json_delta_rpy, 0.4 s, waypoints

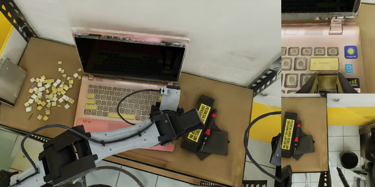R 280 -356 311, 47 -2 -88, 0 -100 2, 98. L 384 -54 38, 66 14 -74, 17 -99 -3, 24. Camera 123 -36 895, 31 8 -95, 25 -97 0

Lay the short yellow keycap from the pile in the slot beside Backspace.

{"right": {"position": {"x": 0.0, "y": 0.0, "z": 0.1}}, "left": {"position": {"x": 0.8, "y": 0.0, "z": 1.5}, "rotation": {"roll": 0.0, "pitch": 0.1, "yaw": -0.1}, "grip": 0.20}}
